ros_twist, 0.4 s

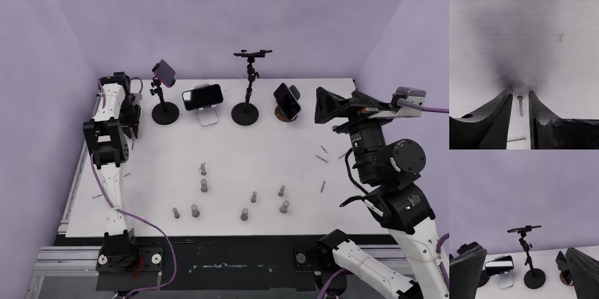R 240 -234 495, 96 10 28, 19 -93 -30, 87. L 468 369 13, 4 1 -100, 4 -100 -1, 18. Camera -183 13 960, 52 0 -85, 0 -100 0

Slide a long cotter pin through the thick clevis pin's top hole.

right_twist: {linear: {x: 0.000, y: 0.000, z: 0.000}, angular: {x: 0.00, y: 0.00, z: 0.00}}
right_gripper: {position: 0.087}
left_twist: {linear: {x: 0.002, y: 0.001, z: 0.001}, angular: {x: 0.00, y: -0.01, z: -0.01}}
left_gripper: {position: 0.017}
